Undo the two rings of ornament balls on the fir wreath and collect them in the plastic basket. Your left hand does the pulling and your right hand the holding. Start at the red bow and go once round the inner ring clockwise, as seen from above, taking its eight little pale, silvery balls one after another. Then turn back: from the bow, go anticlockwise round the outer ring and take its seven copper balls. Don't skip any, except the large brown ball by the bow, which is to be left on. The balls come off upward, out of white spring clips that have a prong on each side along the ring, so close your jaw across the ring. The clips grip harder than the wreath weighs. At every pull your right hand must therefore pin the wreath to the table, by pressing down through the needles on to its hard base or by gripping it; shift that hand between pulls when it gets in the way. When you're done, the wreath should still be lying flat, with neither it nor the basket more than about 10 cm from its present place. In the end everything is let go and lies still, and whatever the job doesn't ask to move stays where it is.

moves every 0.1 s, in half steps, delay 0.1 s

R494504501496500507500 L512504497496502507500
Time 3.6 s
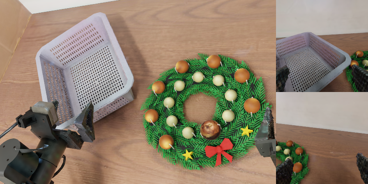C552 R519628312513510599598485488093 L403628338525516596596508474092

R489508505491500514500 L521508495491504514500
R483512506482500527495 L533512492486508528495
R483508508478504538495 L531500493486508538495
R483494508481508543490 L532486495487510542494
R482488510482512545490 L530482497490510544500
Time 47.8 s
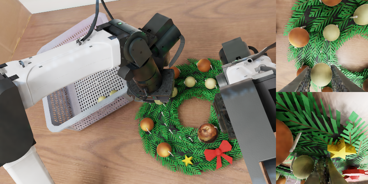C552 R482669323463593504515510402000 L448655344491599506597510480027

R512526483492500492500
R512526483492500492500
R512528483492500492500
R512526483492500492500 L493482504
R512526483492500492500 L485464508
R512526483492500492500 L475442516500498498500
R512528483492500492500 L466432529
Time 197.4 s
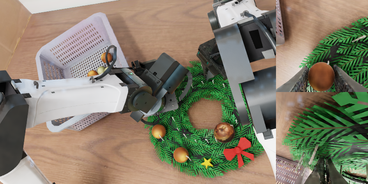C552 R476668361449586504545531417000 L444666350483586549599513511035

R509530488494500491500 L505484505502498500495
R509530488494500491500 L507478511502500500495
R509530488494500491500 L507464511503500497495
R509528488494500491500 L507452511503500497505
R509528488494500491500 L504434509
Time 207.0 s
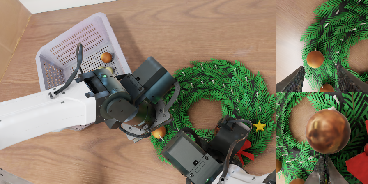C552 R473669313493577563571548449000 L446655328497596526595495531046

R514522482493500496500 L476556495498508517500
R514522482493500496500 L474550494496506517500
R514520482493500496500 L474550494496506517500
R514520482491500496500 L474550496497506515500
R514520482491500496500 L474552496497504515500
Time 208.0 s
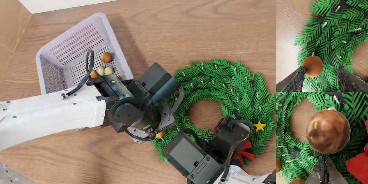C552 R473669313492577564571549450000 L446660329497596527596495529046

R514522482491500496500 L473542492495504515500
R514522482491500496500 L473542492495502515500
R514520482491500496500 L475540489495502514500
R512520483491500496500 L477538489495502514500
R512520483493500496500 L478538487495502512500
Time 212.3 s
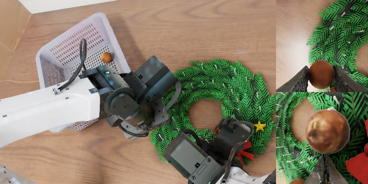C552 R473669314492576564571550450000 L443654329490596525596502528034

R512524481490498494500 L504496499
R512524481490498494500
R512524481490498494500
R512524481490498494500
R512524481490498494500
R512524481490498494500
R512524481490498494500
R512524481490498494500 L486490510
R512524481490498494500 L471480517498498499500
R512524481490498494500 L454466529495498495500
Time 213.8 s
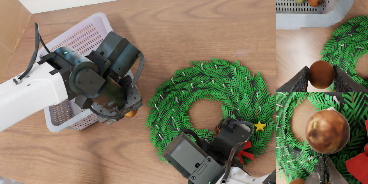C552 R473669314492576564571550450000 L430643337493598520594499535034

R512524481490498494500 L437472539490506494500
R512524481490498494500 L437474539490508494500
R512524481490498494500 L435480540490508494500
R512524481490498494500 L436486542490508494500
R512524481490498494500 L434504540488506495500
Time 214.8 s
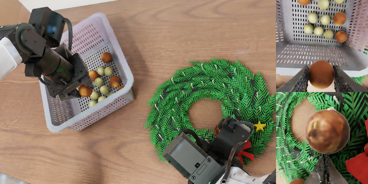C552 R473669314492576564571550450000 L404639353500599512592496539034

R512524481490498494500 L473606500480504494500
R512524483490498494500 L477616489476502495500
R512522481490498494500 L484616483478502495500
R512524481490498494500 L487610480481502496500
R512522483490498494500 L490590476483502498500
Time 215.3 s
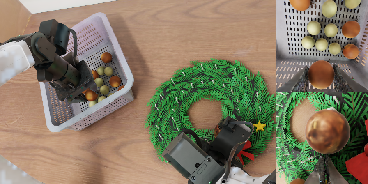C552 R473669314492576564571550450000 L400656358503600508592494540034

R512524481490498494500 L490572476485502497500
R512522481490498494500 L491562478487502499500
R512524481490498494500 L491552478487500499514
R512522483490498494500 L492546473485500499513
R512522481490498494500 L490530476487500499507
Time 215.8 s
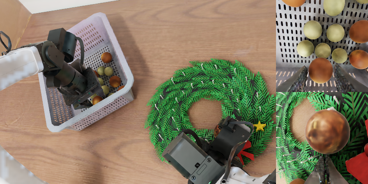C552 R473669314492576564571550450000 L400661358503600506592494539043

R512524481490498494500 L490520476487500499500
R512522483490498494500 L491498478487500499500
R512522481490498494500 L492478481490500500500
R512522481490498494500 L493478497
R512522481490498494500 L494484508
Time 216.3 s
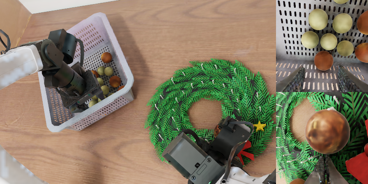C552 R473669314492576564571550450000 L399660354503600500592497540046

R512524483490498494500 L493496504
R512524483490498494500 L492500500
R512524481490498494500 L492502500
R512524481490498494500 L492502500
R512524481490498494500 L494502499
R512524481490498494500
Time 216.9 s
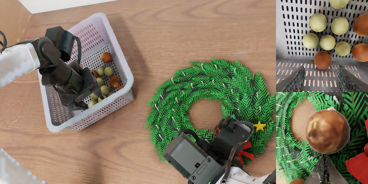C552 R473669314492576564571550450000 L399659355503600501592497540046

R512524483490498494500
R512524481490498494500
R512524481490498494500
R512524481490498494500
R512524481490498494500
R512524481490498494500 L501482496498498499500
R512524481490498494500 L503462495497494497500
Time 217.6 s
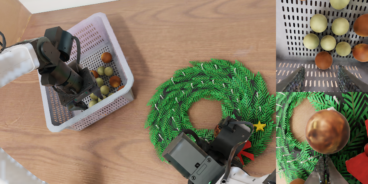C552 R473669314492576564571550450000 L398658354503600500592497540046

R512524481490498494500 L512436499499488496500
R512524481490498494500 L519420504501484496500
R512524481490498494500 L532422497501480494500
R512524481490498494500 L542430488499478494500
R512524481490498494500 L560444476497478495500
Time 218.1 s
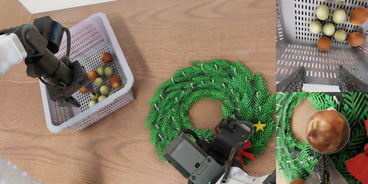C552 R473669314492576564571550450000 L401645351506600495588497547046

R512524481490498494500 L569454469497478495500
R512524481490498494500 L572466465497476495500
R512522483490498494500 L573474460497474495500
R512524481490498494500 L574484456495472495500
R512522481490498494500 L574494450491472496500
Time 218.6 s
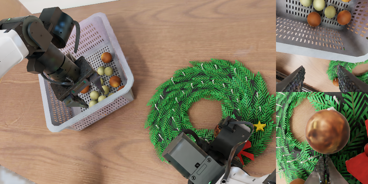C552 R473669314492576564571550450000 L413638344509599494584495554046

R512524481490498494500 L571508444487472497500
R512522483490498494500 L568518439483470498500
R512524481490498494500 L567526437484470500500
R512522481490498494500 L567528437484470500500
R512524481490498494500 L568530439485472499500
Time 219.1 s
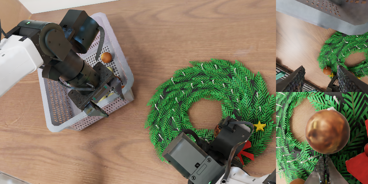C552 R473669314492576565571550450000 L427638334513599490577496564046

R512524481490498494500 L564532440485470499500
R512524481490498494500 L562536440485470499500
R512524481490498494500 L560540441484470500500
R512524481490498494500 L560544441484472502500
R512524481490498494500 L558548441482472502500
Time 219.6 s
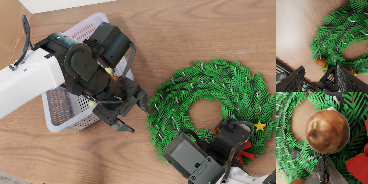C552 R473669314492576565571550450000 L441642324517598487568497573046

R512524481490498494500 L554558440481472505500
R512522483490498494500 L550568441479472505500
R512522483490498494500 L539578446480474509500
R512524481490498494500 L527576450480478511500
R512522481490498494500 L517570457482482510500
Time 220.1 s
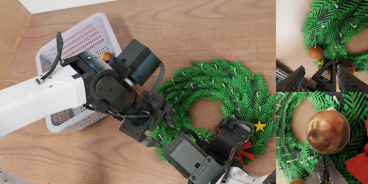C552 R473669314492576565571550450000 L454651316523596485558499581046

R512524481490498494500 L508564465486488510500
R512522483490498494500 L501560471488492511500
R512522481490498494500 L496556474490494511500
R512522481490498494500 L494550477490496511500
R512524481490498494500 L493544477492498510500
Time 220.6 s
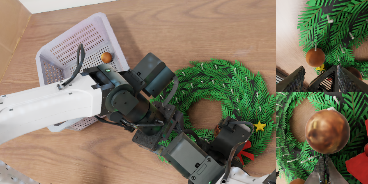C552 R473669314492576565571550450000 L457658313523596483555501584046

R512522483490498494500 L494542477492498510500
R512524481490498494500 L494544477492498510500
R512524481490498494500 L493546477492498510500
R512524481490498494500 L493546477492498510500
R512522483490498494500 L491540478492498510500
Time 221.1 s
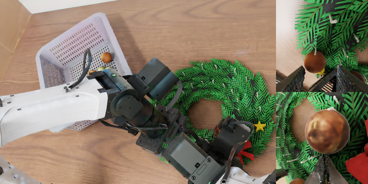C552 R473669314492576565571550450000 L458660313523596483555501584046

R512524481490498494500 L489534480492498510500
R512524481490498494500 L489532480492498510500
R512524481490498494500 L490530482492498510500
R512524481490498494500 L490530482492498510500
R512522483490498494500 L490530482492500510500
R512522483490498494500 L492524483494500508500
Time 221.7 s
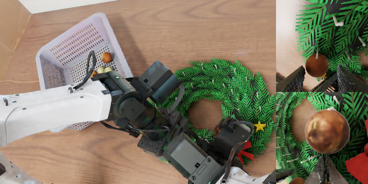C552 R473669314492576565571550450000 L457663312521596482554504584046

R512522481490498494500 L496512491
R512524481490498494500 L499504496
R512524483490498494500
R512522483490498494500
R512524481490498494500
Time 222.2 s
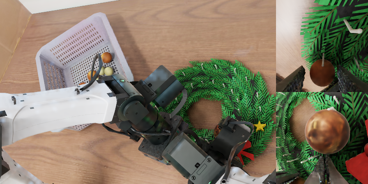C552 R473669314492576565571550450000 L456665310519596480554507584046

R512524481490498494500
R512524481490498494500
R512524481490498494500 L504502499500500500495
R512524481490498494500 L508504498500500500495
R512524481490498494500 L508504500500500500490
R512524481490498494500 L506502501502500500490
R512524481490498494500 L502498501500500500490
R512524481490498494500 L502498500500500500490
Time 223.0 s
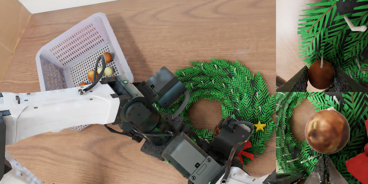C552 R473669314492576565571550450000 L457666310519596480554507584035

R512524481490498494500 L506490501500500500495
R512524481490498494500 L510482500500500500495
R512524481490498494500 L513466501501500498495
R512522483490498494500 L513450503501500498505
R512522481490498494500 L512430505
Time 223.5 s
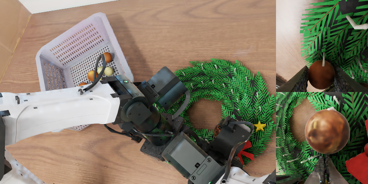C552 R473669314492576565571550450000 L457665309517596479554509584035

R512522481490498494500 L515412511504500493500
R512522483490498494500 L523422517509500486500
R512522481490498494500 L525442519509500486500
R512522481490498494500 L515464513508500490500
R512522483490498494500 L515468513506500490500
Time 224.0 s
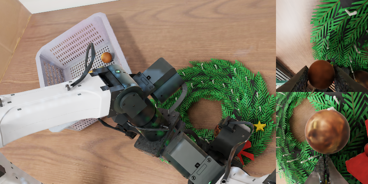C552 R473669314492576565571550450000 L457658309516596478554511584035

R512524483490498494500 L513470513506500490500
R512522481490498494500 L515470513506500490500
R512524481490498494500 L513472511506500492500
R512522483490498494500 L508482508505500495500
R512524481490498494500 L501492504
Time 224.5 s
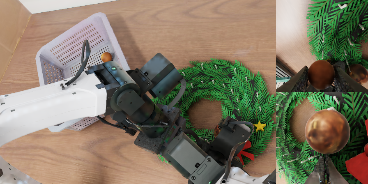C552 R473669314492576565571550450000 L459654310520596480554506584035

R512524481490498494500
R512524481490498494500
R512524481490498494500
R512524481490498494500
R512524481490498494500 L489488513
R512524481490498494500 L479474525
R505508495490498494500 L471460544504504499500
R496492507490498494500 L468454557505508497500
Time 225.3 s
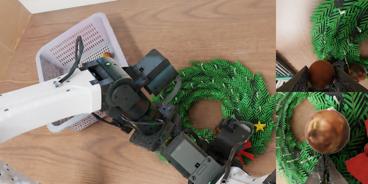C552 R473669314492576564571550450000 L456651311518596479553509584035

R496472507491498496500 L463456562507510496500
R492454508 L460462565507512496500
R488430511 L456466564507514496500
R480406521508498508500 L454470566508516498500
R484396528511498514500 L454476566508516498500
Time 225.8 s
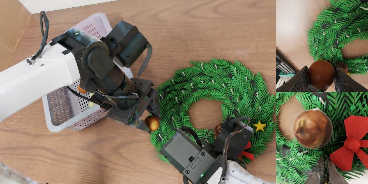C552 R477666309500584554575536445000 L446641324519596480554506584035

R496402526510498514500 L453484569506516501500
R522418513503498512500 L449494570505516503500
R537426508498496511500 L447502570503516503500
R545430506496494511500 L445510571501516506500
R544432504496492511500 L445512571501516506500
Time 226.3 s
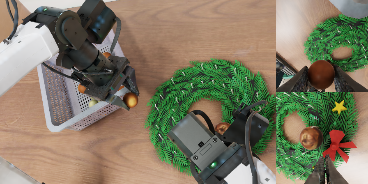C552 R485657307501587549572533439000 L437635337521596483557502582035

R546436504496488509510 L445516573501516506500
R546440504496486509510 L443518571501514506500
R548444503498486509534 L443524571501514506500
R550446503498484509528 L440528570501514506500
R554450502499484506540 L440532570499514506500
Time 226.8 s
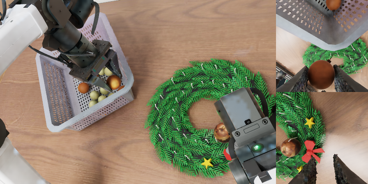C552 R501653301502593536569525432031 L426635351520597485560500580035

R557452505499482506528 L440536568499514506500
R559458505503480505540 L442544567499514506500
R563462508507480503529 L443550563497514507500
R536468514511478502514 L444556560497514507500
R511468522513480501500 L444562558497514507500
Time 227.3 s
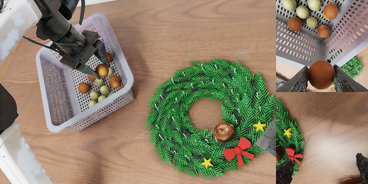C552 R516651295500597526568519429092 L416639365518597486564499577035

R498466527515482501500 L447572556497514505500
R498466527515490501500 L451580553499512504500
R501466529515494501500 L457590545499512504500
R500466527515496501500 L462594538499512506500
R501474522513496501500 L472600527497510507500
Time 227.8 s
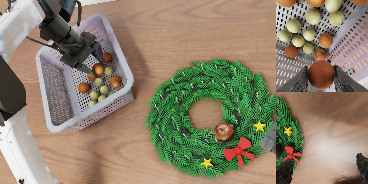C552 R517649296498596527573520435092 L407649375517598487567498574035

R501484512508498500500 L477600514495510505500
R499490506 L481588498491508504500
R501492506 L484578485487504505500
R501496504 L486572485489504505500
L488562482489502505514
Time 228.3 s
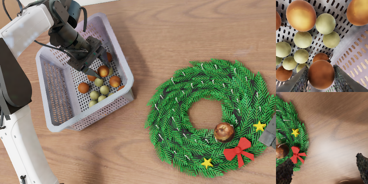C552 R517647298497595531574523436092 L405659380517598490570496571035

L487554480487502505512
L488538482489502505506
L488528484489502505500
L488520484489502505500
L489512488491502504500
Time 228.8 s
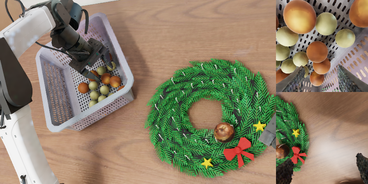C552 R517647298497595531574523437092 L405661379516598488570497571047

L488508495495502505500
L490504500
L490500500
L490496502
L491496504
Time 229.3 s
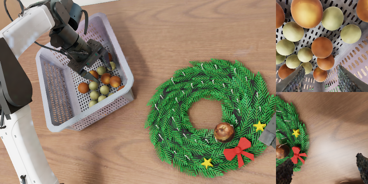C552 R517647298497595531574523437092 L405659377516598485570499571047

L491500504
L491504504
L490506502
L490506502
L490506502
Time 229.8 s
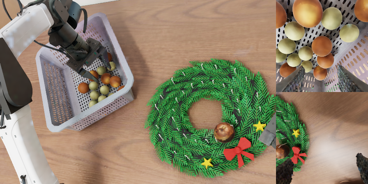C552 R517647298497595531574523437092 L405658378515598486570499571047

L492506502
L494506501
L498506500
L500508500
L501508498
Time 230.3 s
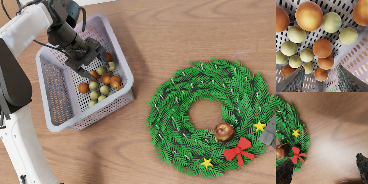C552 R517647298497595531574523437092 L403658378514598486571500570047

L501508498
L501508498
L501508498
L501506498
hold
hold
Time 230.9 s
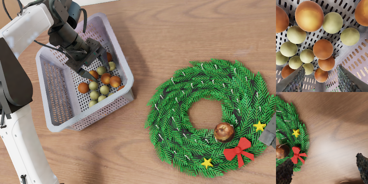C552 R517647298497595531574523437092 L403659378514598486571500570047

hold
L500482500504500501500
L500464500509498504500
L496438501516498508510
L490414502526498512510
L482392504532498515523
L480390503534498515519
L473402500528498514526
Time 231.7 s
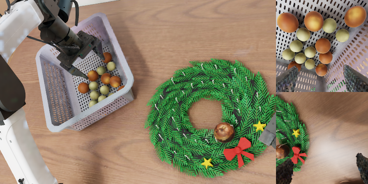C552 R517647298497595531574523437092 L401649380509600496571497571070

L467414500521496511518
L475440498514498509509
L486452501512498505500
L491458504513500503500
L495460505513500501500
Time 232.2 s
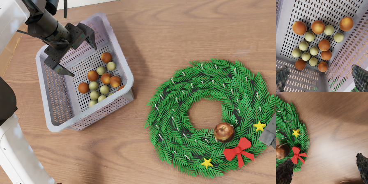C552 R517647298497595531574523437092 L398641380503600503571496571092

L495460503513500501500
L495460503511500502500
L495466503511500502500
L497478503506500501500
L500492500
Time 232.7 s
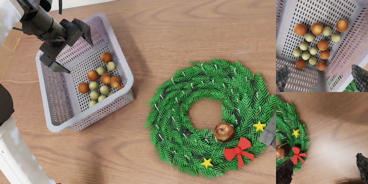C552 R517647298497595531574523437092 L397636380503600508571493570092

L500502500
hold
hold
L500504500
hold
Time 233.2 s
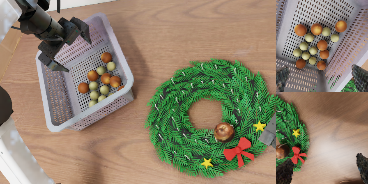C552 R517647298497595532574523437092 L397636380503600508571492570092

hold
hold
L500504500
L500504500
L500504500
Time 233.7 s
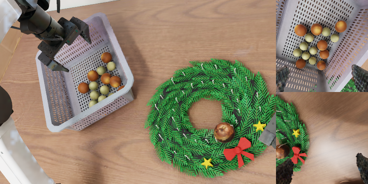C552 R517647298497595532574523437092 L397635380503600509571492570092

L502504500
L500504500
L500504500
L502504500
L502504500
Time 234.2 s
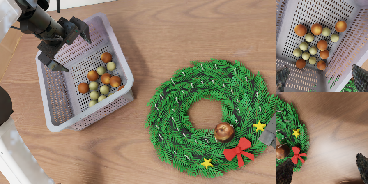C552 R517647298497595532574523437092 L397635380503600509571492570092

L502504500
L500504500
L500504500
L500504500
L500504500
done
